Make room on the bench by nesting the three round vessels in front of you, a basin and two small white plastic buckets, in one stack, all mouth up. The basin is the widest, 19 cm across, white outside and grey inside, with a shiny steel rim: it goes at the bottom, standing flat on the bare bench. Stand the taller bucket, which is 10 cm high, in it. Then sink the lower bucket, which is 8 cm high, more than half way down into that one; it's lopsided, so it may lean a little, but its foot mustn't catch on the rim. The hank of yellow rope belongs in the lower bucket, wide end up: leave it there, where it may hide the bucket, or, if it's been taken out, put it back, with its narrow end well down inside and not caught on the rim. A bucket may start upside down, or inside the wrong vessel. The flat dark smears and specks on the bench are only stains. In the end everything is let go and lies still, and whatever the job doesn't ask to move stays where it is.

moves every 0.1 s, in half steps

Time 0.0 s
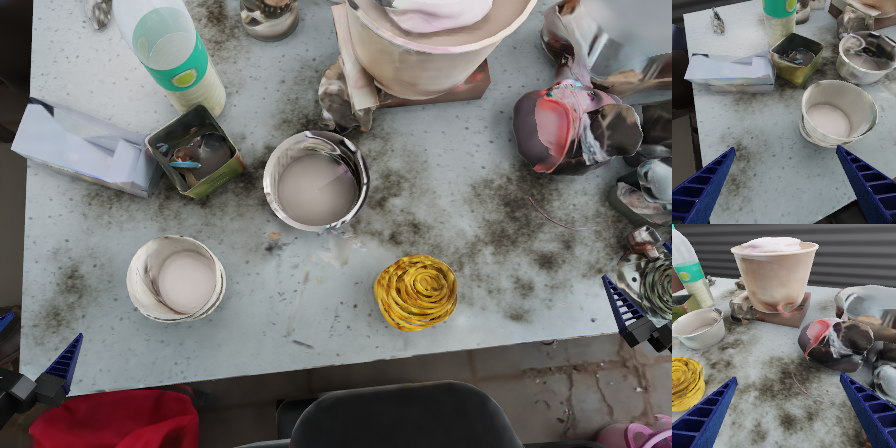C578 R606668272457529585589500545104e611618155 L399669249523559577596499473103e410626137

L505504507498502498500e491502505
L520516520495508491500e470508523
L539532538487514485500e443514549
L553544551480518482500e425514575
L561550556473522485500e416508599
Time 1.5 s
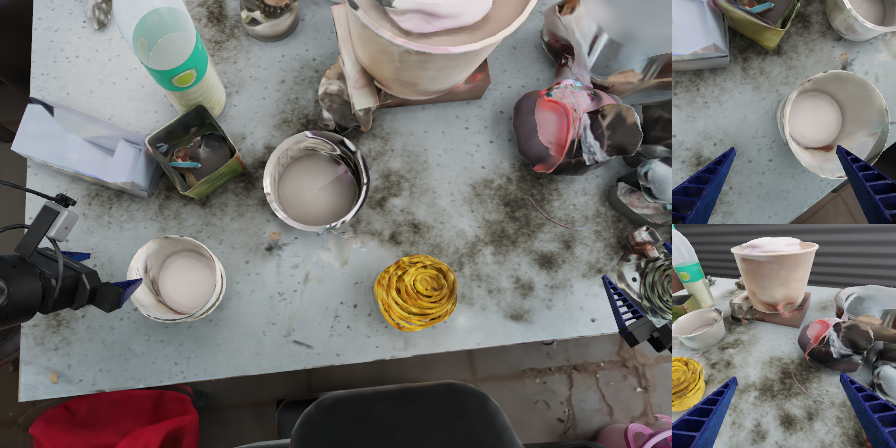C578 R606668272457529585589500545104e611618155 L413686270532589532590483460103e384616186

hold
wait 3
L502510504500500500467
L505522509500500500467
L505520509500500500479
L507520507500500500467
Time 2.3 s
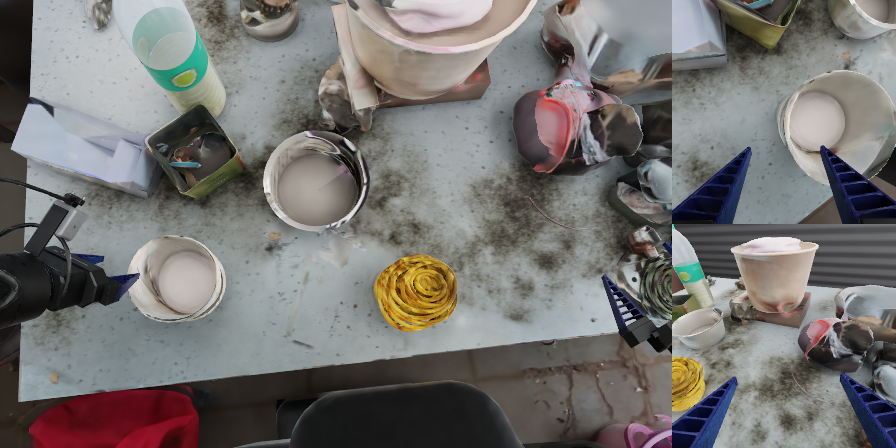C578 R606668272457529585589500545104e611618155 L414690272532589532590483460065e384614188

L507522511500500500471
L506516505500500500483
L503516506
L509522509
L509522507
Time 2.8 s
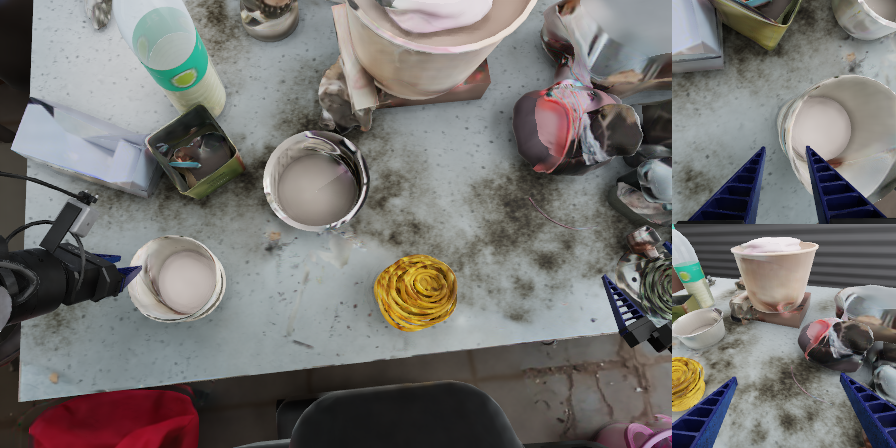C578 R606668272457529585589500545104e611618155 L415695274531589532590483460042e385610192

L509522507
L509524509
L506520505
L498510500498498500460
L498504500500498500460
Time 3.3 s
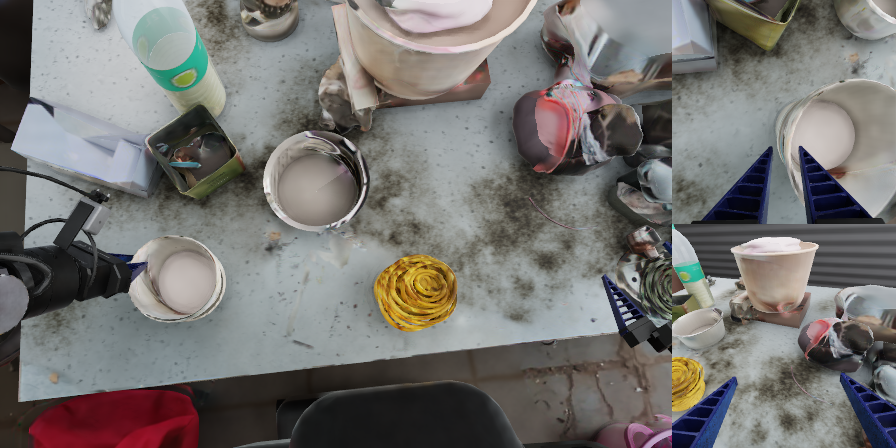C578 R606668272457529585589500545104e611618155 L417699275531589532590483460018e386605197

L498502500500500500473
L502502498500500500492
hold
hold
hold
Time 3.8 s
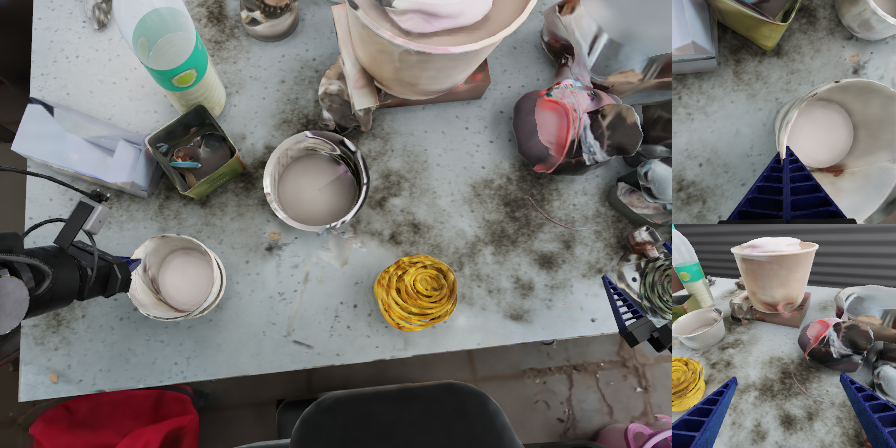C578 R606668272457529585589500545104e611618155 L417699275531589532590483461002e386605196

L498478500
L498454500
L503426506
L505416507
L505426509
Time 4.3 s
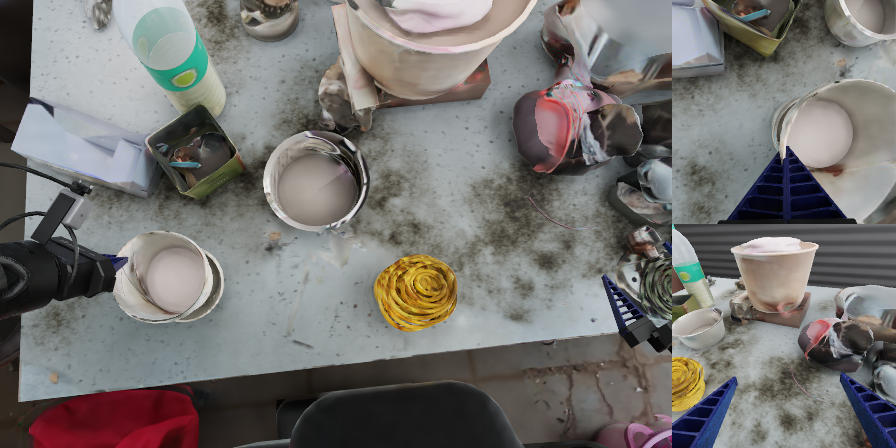C578 R606668272457529585589500545104e611618155 L417685274531590531590483461002e385611191

L501440508
L500466504
L502486504
L502496502
L502496502
L502496502
L502496502
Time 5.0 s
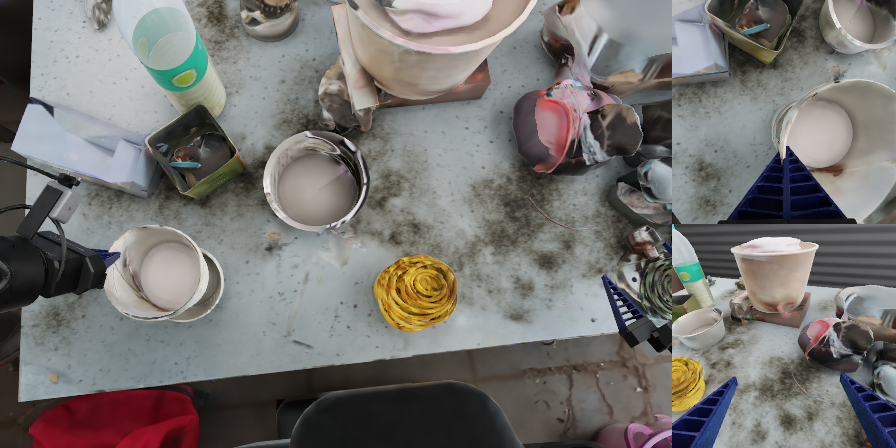C578 R606668272457529585589500545104e611618155 L417680275531589532590483461002e385611191

hold
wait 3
Le500504498
L500498504502494496499e498514498
L499500510503488494499e494526495
L504500516503486492499e494538499
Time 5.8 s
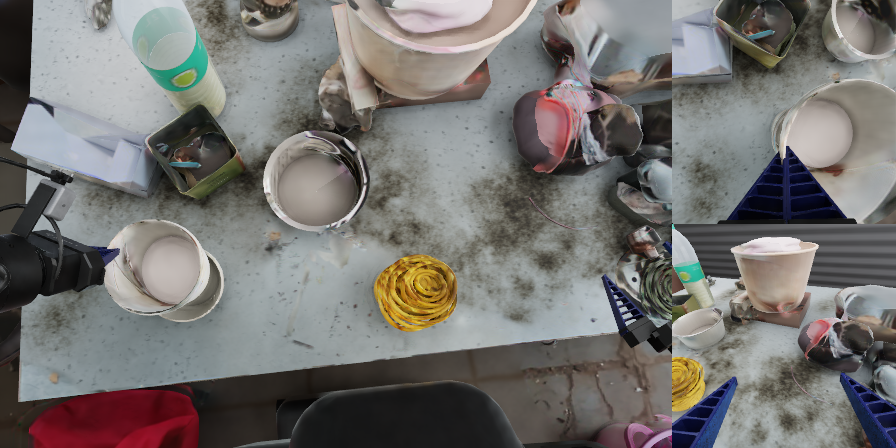C578 R606668272457529585589500545104e611618155 L417679277532588535592481466002e384615191

L516500522503484488499e493550507
L527500529503484486499e495558516
L541500534503486486499e497560528
L553500537501490486499e500558538
L563498538501494486499e506552547
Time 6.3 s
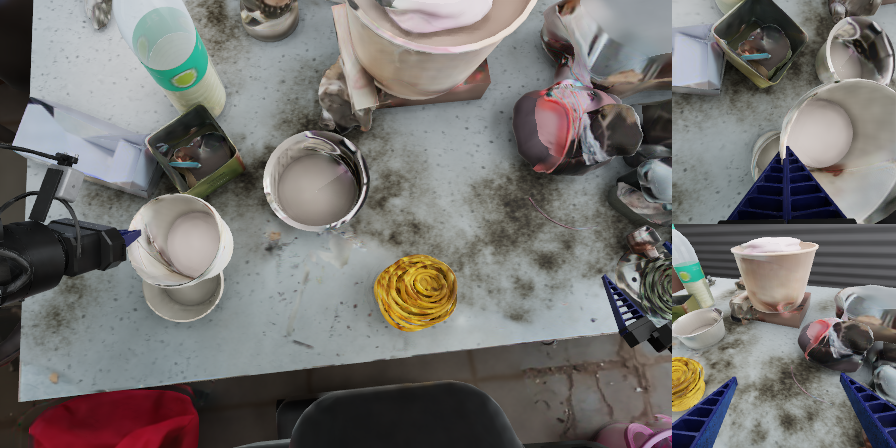C578 R606668272457529585589500545104e611618155 L426679285537583542593469479002e383629196

L565496538501496488499e507544551
L561494532501500492499e510534547
L550494525501502494499e510524541
L533496515e506514525
L514500505e503506510
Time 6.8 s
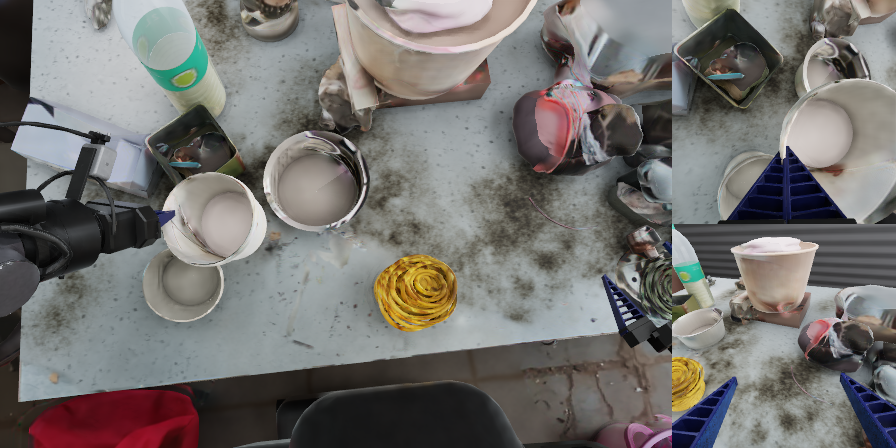C578 R606668272457529585589500545104e611618155 L437678291541580542591464480002e385636205

hold
hold
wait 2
L501502506e502506504
L504504520502500498499e508518519
L508508541e516534540
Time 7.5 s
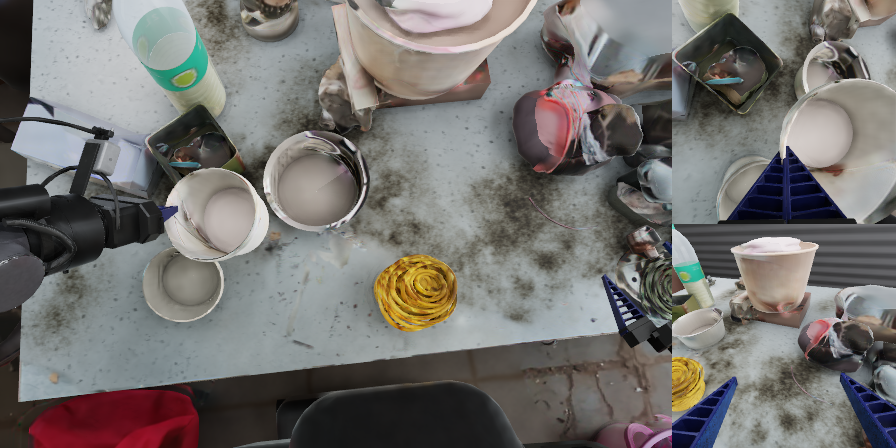C578 R606668272457529585589500545104e611618155 L438679294542580543591464479002e387639209

L521514558e530544565
L542516570498504500499e544544586
L564518572496510502499e559536602
L584516572495514506499e574524609
L598512565495516512499e586510612
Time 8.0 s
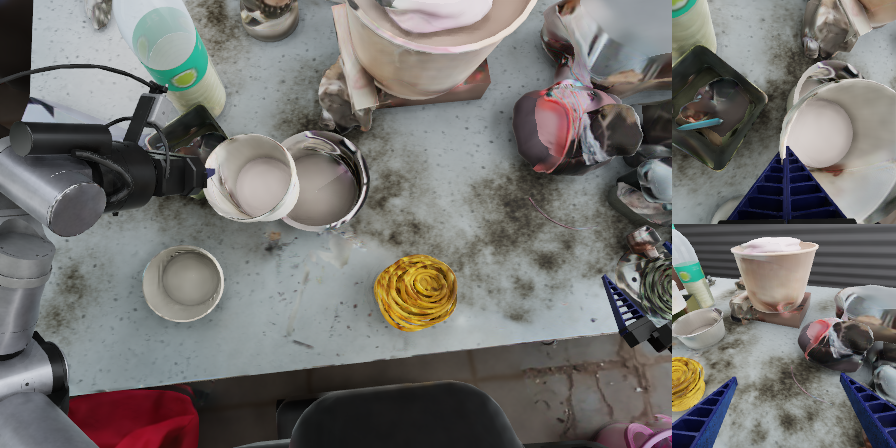C578 R606668272457529585589500545104e611618155 L453684311542583538590466474002e401648232

L605504554494518518499e595494605
L601498542494520522499e594480593
L586494530498518522499e586474572
L562494520500512518499e566478548
L537496510499508512499e542484528
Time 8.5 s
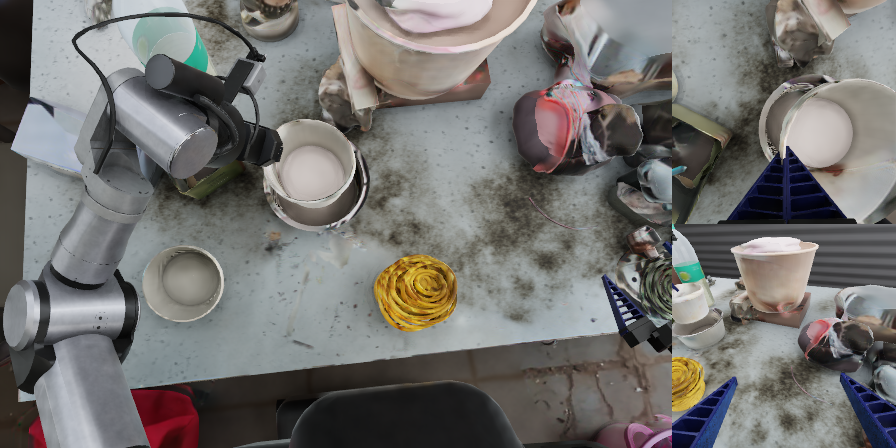C578 R606668272457529585589500545104e611618155 L474683320532590530590481462002e421645251

L514498503499504506499e517490512
hold
hold
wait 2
L498510502
L498522502
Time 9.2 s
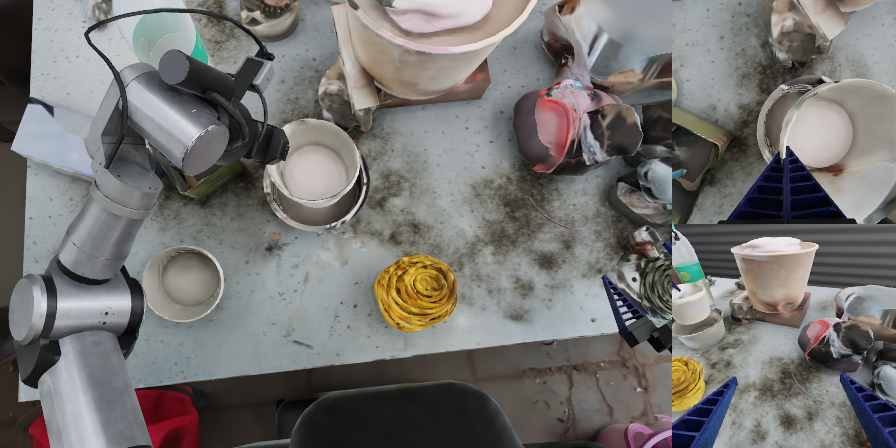C578 R606668272457529585589500545104e611618155 L475684320530590530590483461002e423644252

L498532500
L500532498500500498499
L502530498e485502491
L500530498e485500493
L496530500
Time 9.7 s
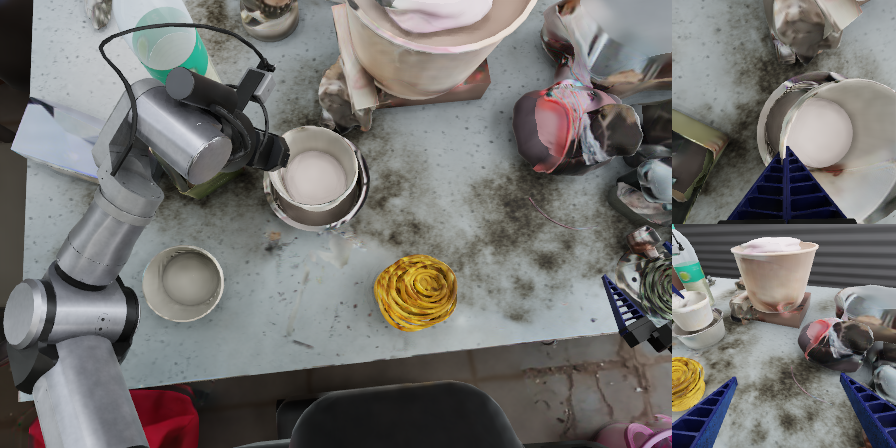C578 R606668272457529585589500545104e611618155 L475692320531590530590482461002e421646250

L500530500
L500532498
L500532498
L500534498
L500532500
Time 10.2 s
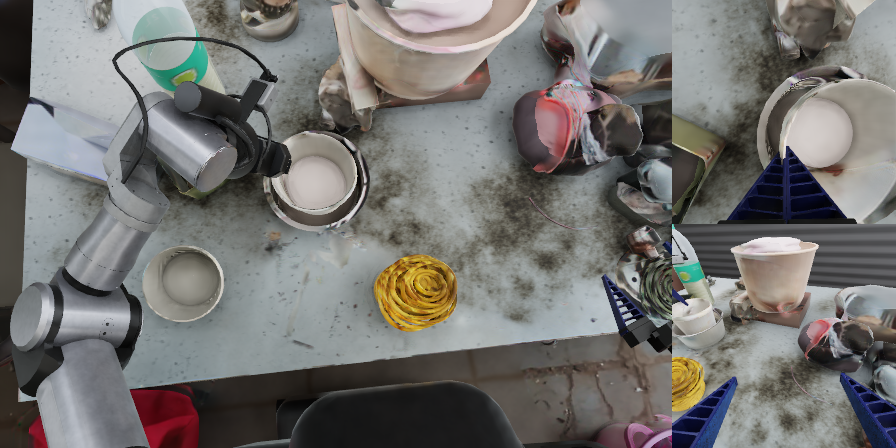C578 R606668272457529585589500545104e611618155 L475699320531590530590482460002e420650249

L500532500
L500532500
L500532498
L500532498
L500524498
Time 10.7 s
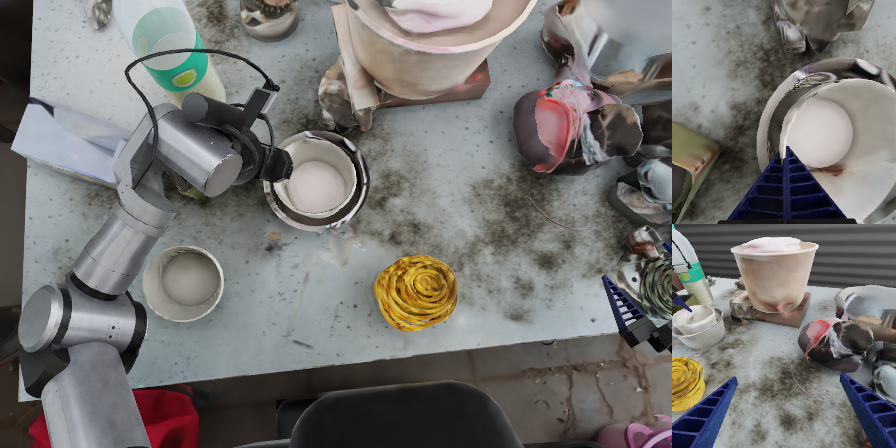C578 R606668272457529585589500545104e611618155 L475706320531590530590482460002e421653248

L500512498498500500520
L500504500500500500520
L500502500500500500514
hold
hold
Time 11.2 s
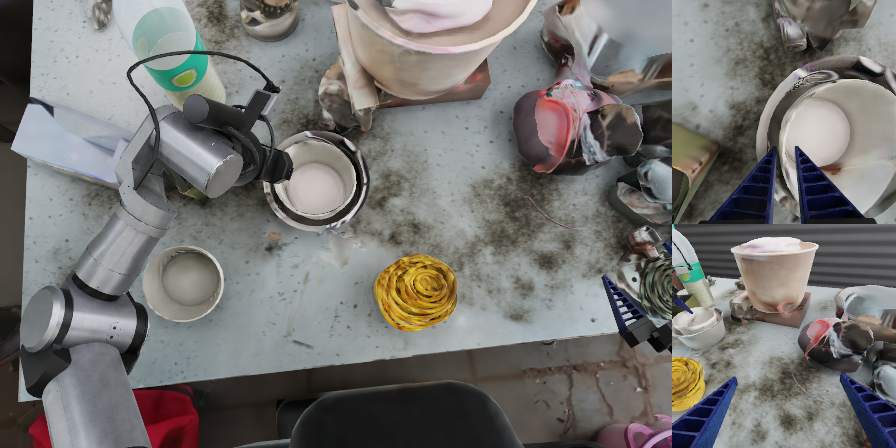C578 R606668272457529585589500545104e611618155 L475707320531590530590482460020e421653247

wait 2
L493482493
L487460487
L489438491500500498540
L494426495502500498540
L496432500502500500540
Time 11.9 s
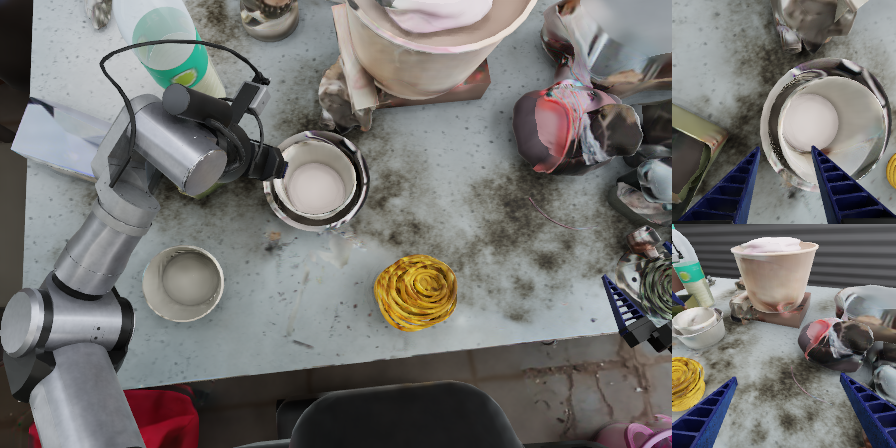C578 R606668272457529585589500545104e611618155 L472695318531590529590481461059e418649248

L500444500502500500539
L502470500500500500527
L500488502500500500511
hold
hold
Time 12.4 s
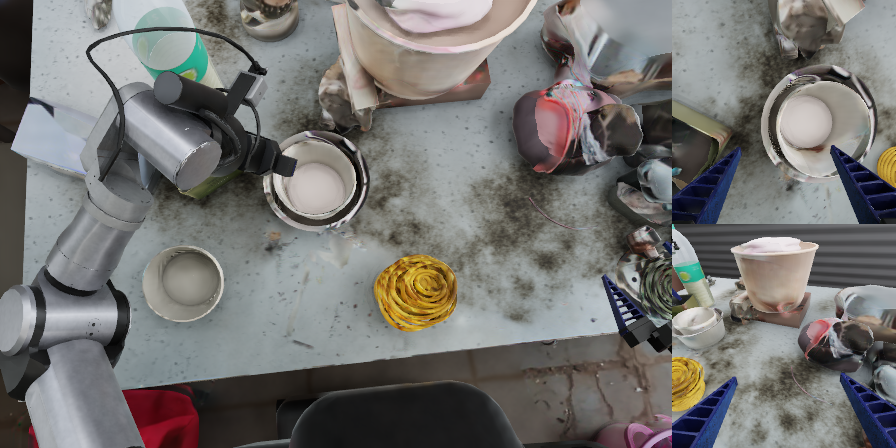C578 R606668272457529585589500545104e611618155 L472690318531590530590482461092e417645249

hold
L498498498502502502500e496496500
L490496497502502504500e488486497
L476496494503504510500e476472494
L461496490505506514500e465456489
L448500481504506518500e457444482
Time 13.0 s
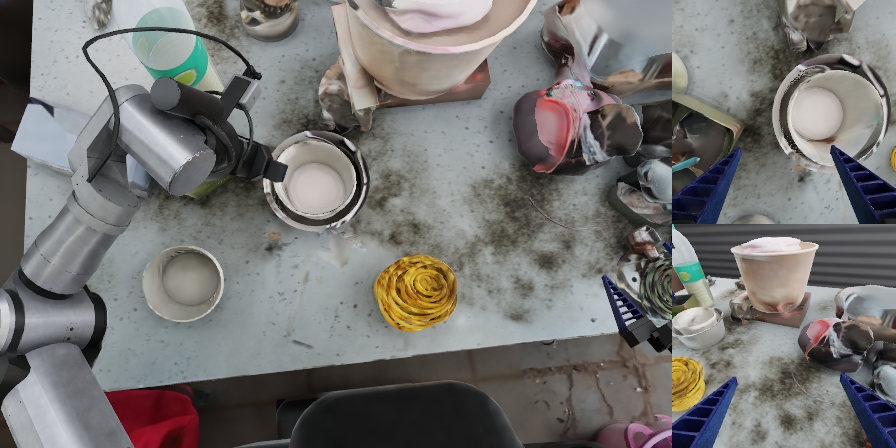C578 R606668272457529585589500545104e611618155 L466689316525592531590489458092e412638247

L430504473500502520500e452436475
L415510460496500520500e449430467
L398516448492496519500e446424455
L390522433488490517500e447424443
L383522421485482513500e450428433
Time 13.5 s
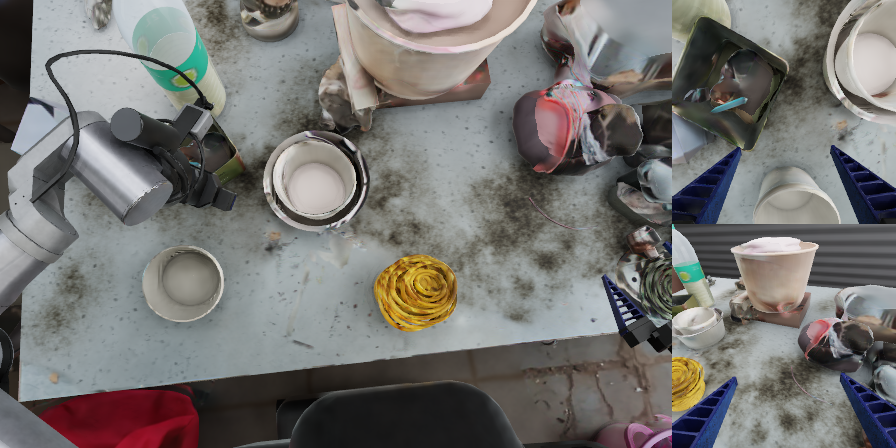C578 R606668272457529585589500545104e611618155 L441692303509596525593500463092e399620235

L386522407483476506500e453434423
L393522398484472501500e458440414
L408524391484468495500e464450410
L426522393485466489500e470462411
L447520401487466487500e478472416
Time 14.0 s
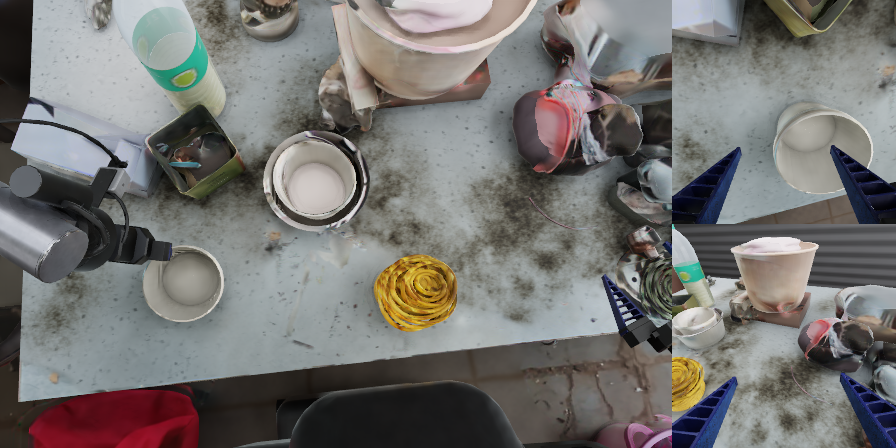C578 R606668272457529585589500545104e611618155 L418698277509599513599493491092e389607214

L464516412489468485500e485480426
L481514428491472485500e490486437
L489510449495478489500e492492453
L499506470499488492500e497496472
L501502488e499498488
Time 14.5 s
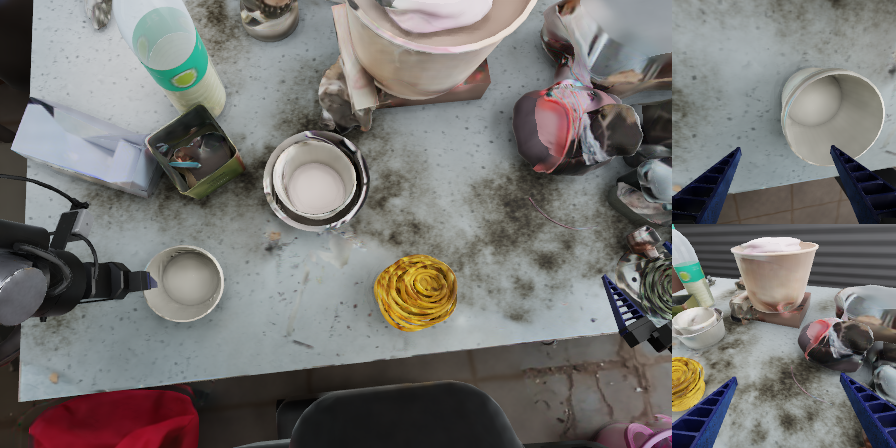C578 R606668272457529585589500545104e611618155 L413700263516598511598483511092e387604201

L500502496
hold
hold
hold
L502512500500500500473
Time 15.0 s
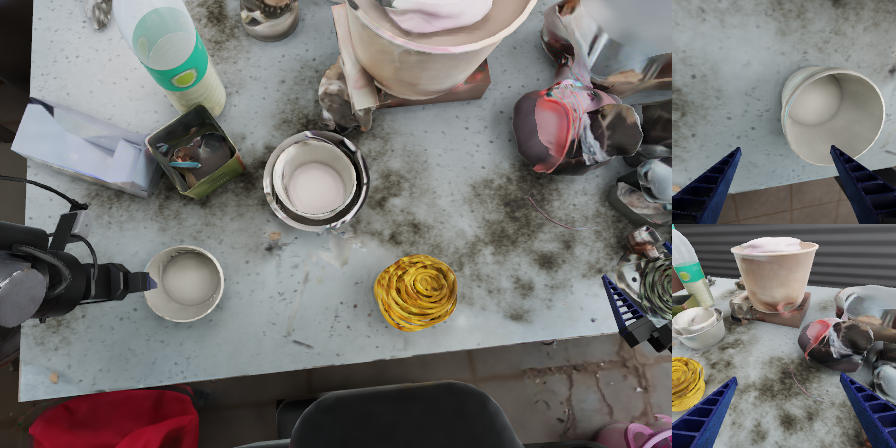C578 R606668272457529585589500545104e611618155 L413700263516598511598482511086e387604201

L504524500500500500473
L502524498498500500484
L502524498498500500475
L500528502500500500476
L500520500500500502487
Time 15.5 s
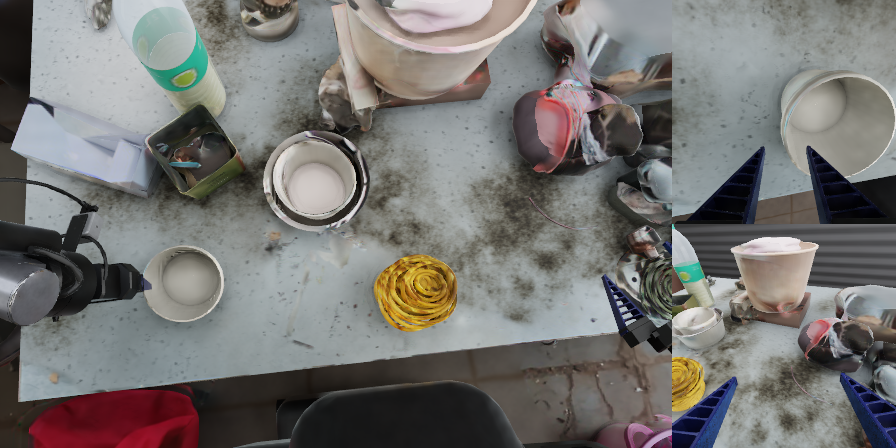C578 R606668272457529585589500545104e611618155 L414706264516598511598482511043e387606204

L500518498
L504524500
L504528498
L502528500
L502530500
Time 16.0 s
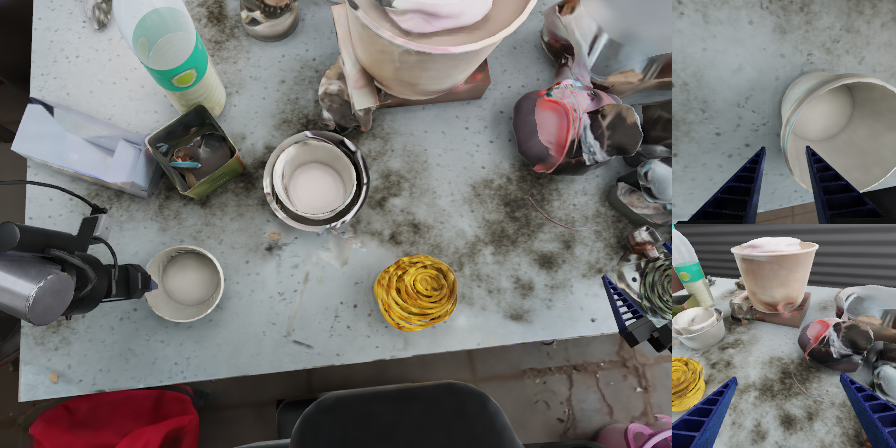C578 R606668272457529585589500545104e611618155 L415712265516598511598483510042e387607207

L502522498
L500510498498500500460e498512502
L498504500498500500460e496510498
L498502500500500500472
L498502500500500500492
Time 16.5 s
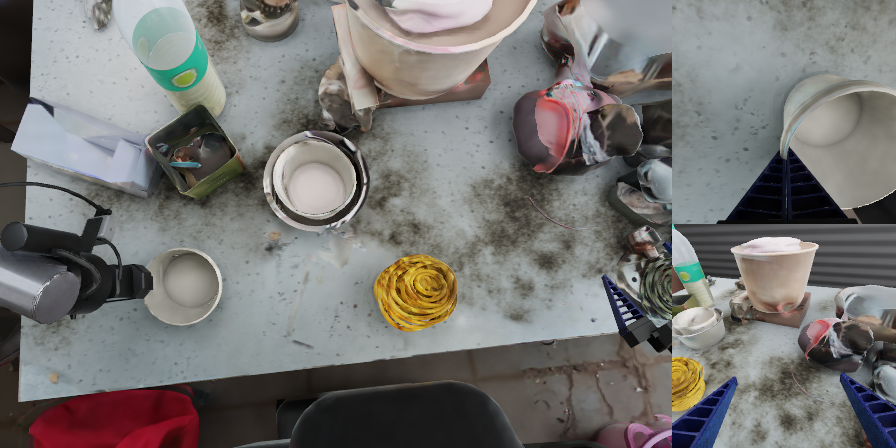C578 R606668272457529585589500545104e611618155 L415714265516598511598483510003e387609208

L500500500
hold
hold
L500470498
L500442498
L501414506
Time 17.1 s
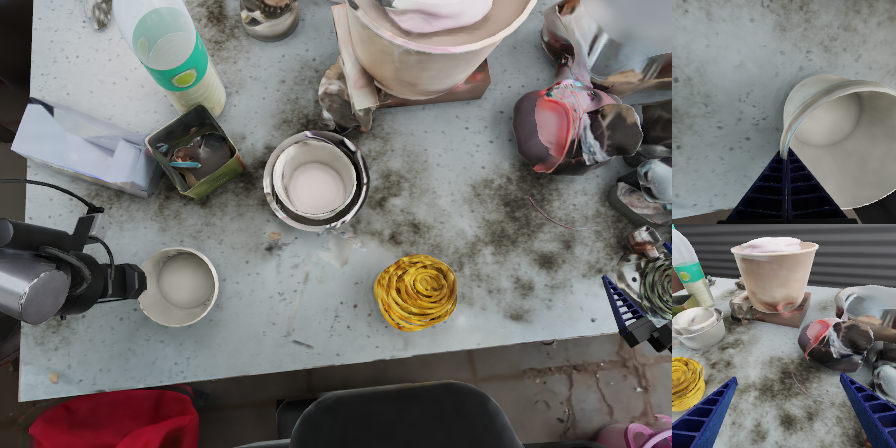C578 R606668272457529585589500545104e611618155 L415706264516598510598483511003e387607205

L502400504
L501396506
L501398506
L501414506
L499430508
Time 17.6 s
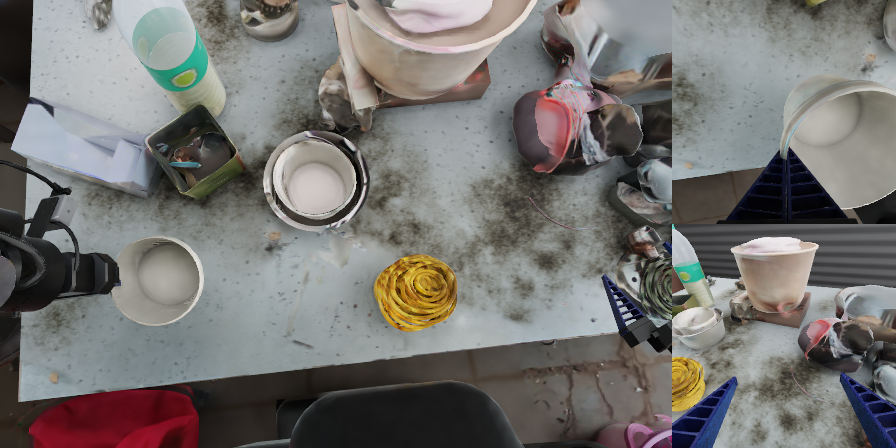C578 R606668272457529585589500545104e611618155 L415683264516598510598483510003e387602199

L500462504
L500486504
hold
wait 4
L503500506e499500506
L512500521e502502524
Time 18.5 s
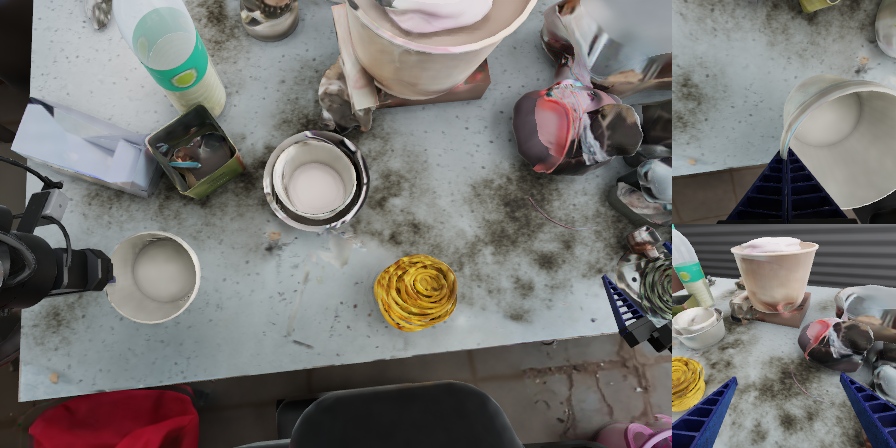C578 R606668272457529585589500545104e611618155 L416679266516598510598483511003e388602200

L526502543e505504551
L538502564e513506574
L553502577e522506590
L566504587498500502498e534506604
L580504590e548506613
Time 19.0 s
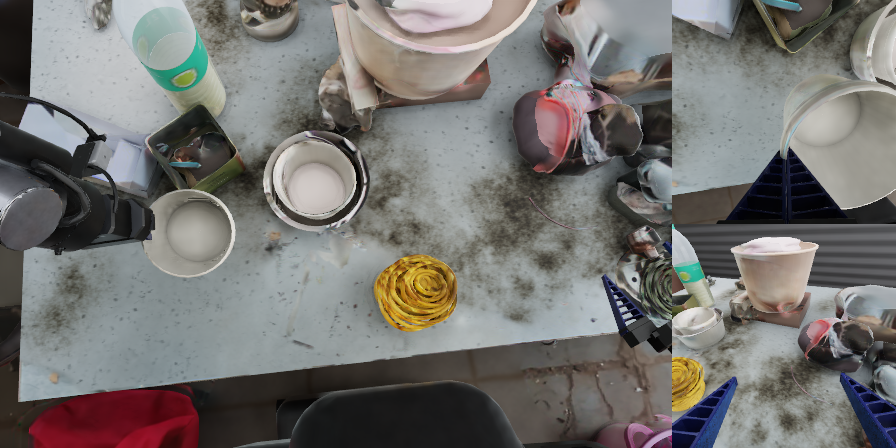C578 R606668272457529585589500545104e611618155 L430680284516598509598483511003e394603221

L596504589500500504498e562508612
L605506582499500506498e575508605
L614506573e585506598
L615506563500502504498e590506585
L610508550499500506498e590508573
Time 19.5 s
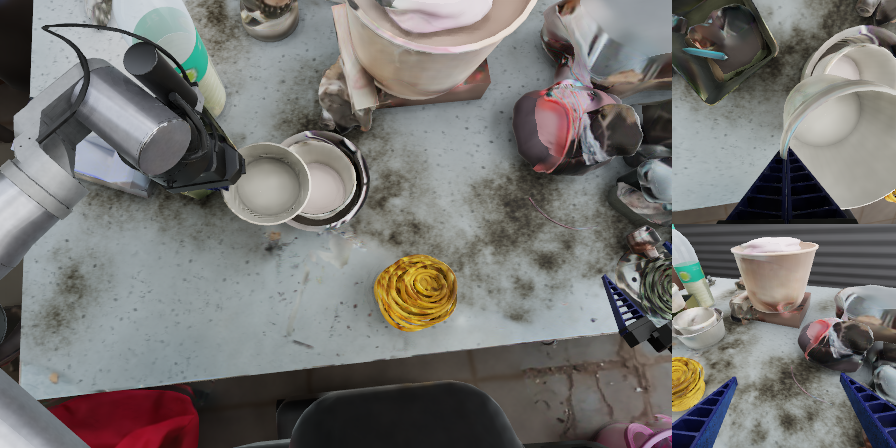C578 R606668272457529585589500545104e611618155 L459682302512599508599487511003e413605245

L599508537e585508556
L586506528502500504498e573506541
L563506518e556504527
L537506510e533502515
L512502505e514500505
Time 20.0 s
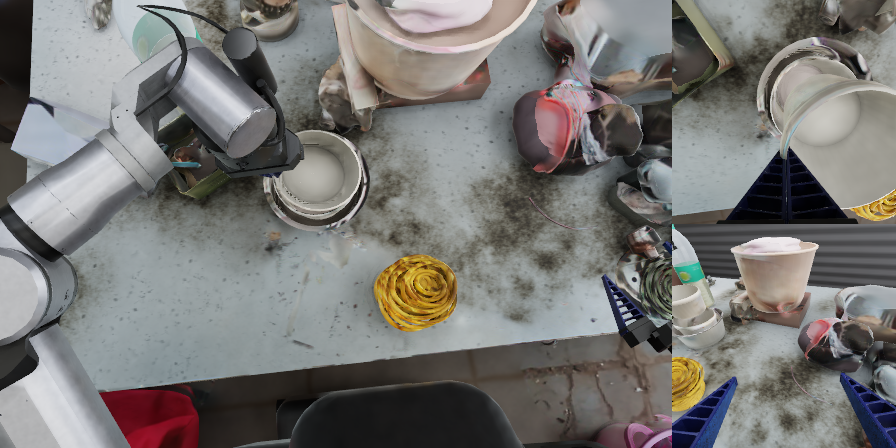C578 R606668272457529585589500545104e611618155 L475683308510599509599489511003e428606254

hold
hold
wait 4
L500512500
L498524500500500498498
L496534496500500496498
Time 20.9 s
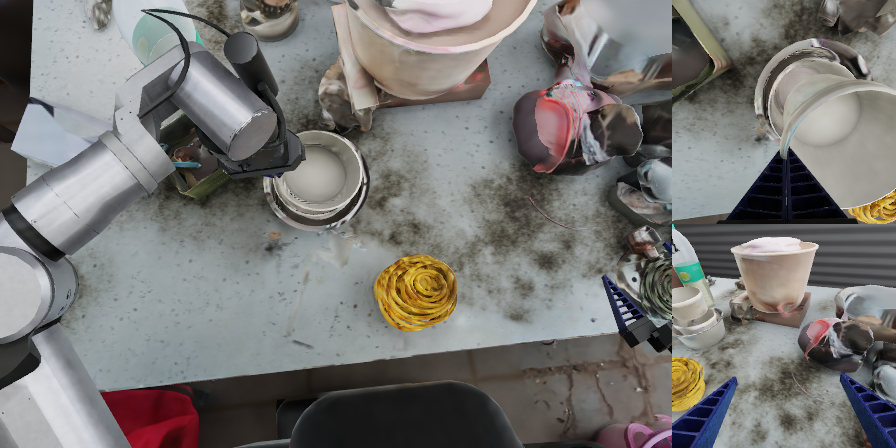C578 R606668272457529585589500545104e611618155 L476686308511599509599488511003e428607255

L496528496
L496526498
L498528502
L498532502
L498532502
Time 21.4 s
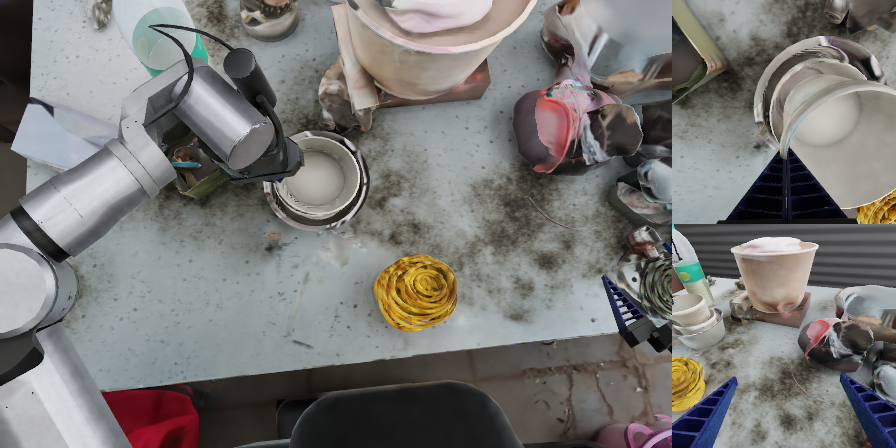C578 R606668272457529585589500545104e611618155 L475692308512599510598487511003e426611255

L496530502
L496532502
L498532502
L498532502
L498520502
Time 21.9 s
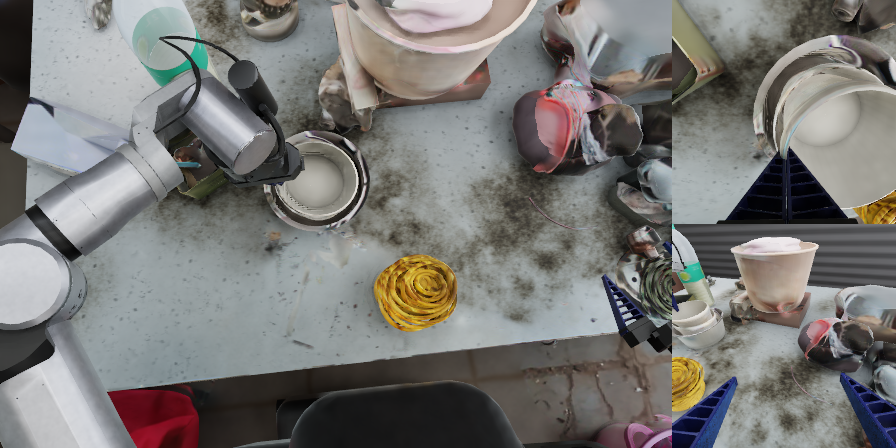C578 R606668272457529585589500545104e611618155 L475699309512599510598487511003e427614256

L498508500500500500519
L498506498500502500519
L498506496500502500514
L498504498
L498504498
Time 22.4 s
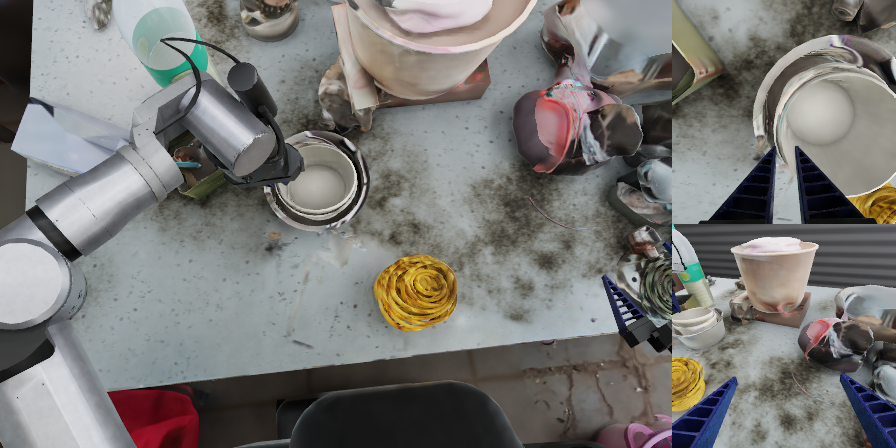C578 R606668272457529585589500545104e611618155 L475700309512599510599487511021e427614256

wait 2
L496478496
L494456495
L498432500500500500540
L500424498500500500540
L502434502502500498540
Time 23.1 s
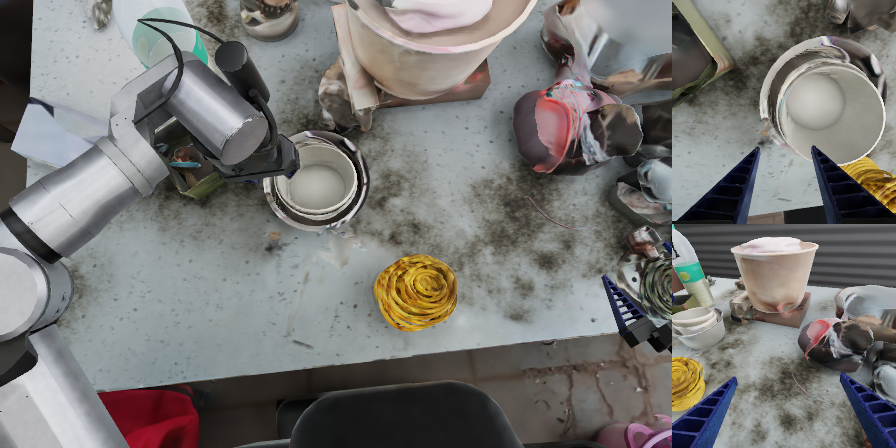C578 R606668272457529585589500545104e611618155 L473688308512599509599487511060e426609254

L502446502502500498539
L502470502500500500526
L502488502500500500511
L502498500
hold
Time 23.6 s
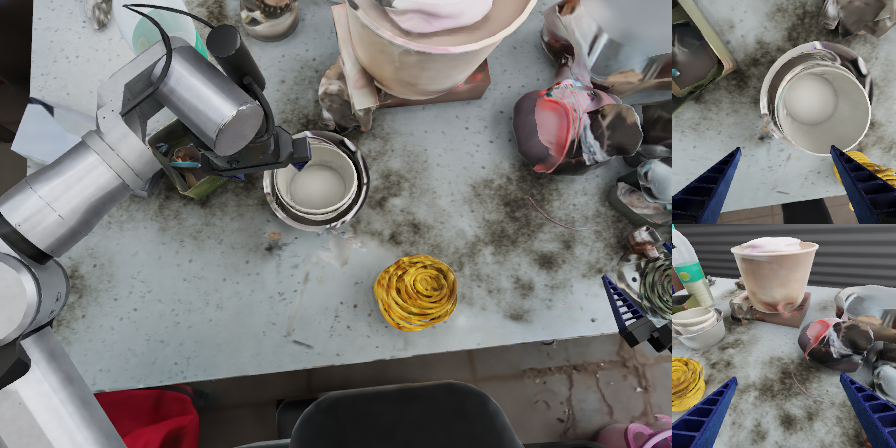C578 R606668272457529585589500545104e611618155 L473683308512599509599487511092e426606253

hold
R496500502500498498500e502502500
R488502503502494496500e506506505
R471502507507486493500e509512509
R455504510511478489500e517516516
R443504513515472485500e520522520
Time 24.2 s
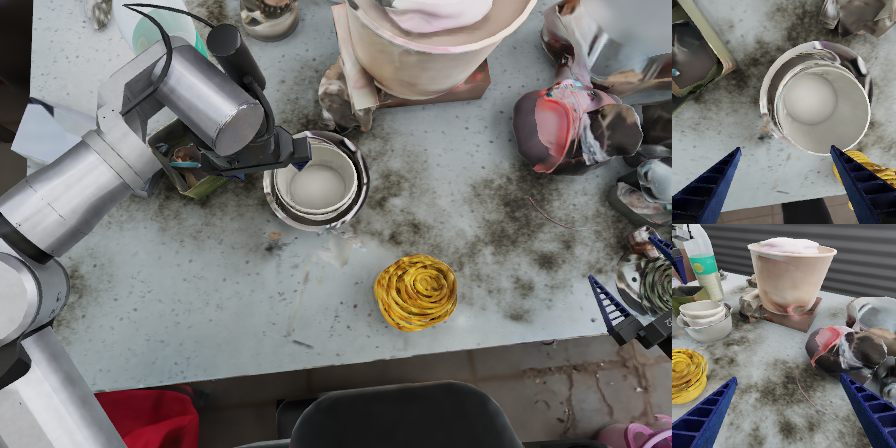C578 R599669273449528582583490555104e613620158 L473682308512599509599487511092e426606253

R431506512518466482500e524526524
R421504511522460478500e525528530
R413504510527456474500e529530537
R407504505531452471500e528532543
R402502499537448469500e530532547
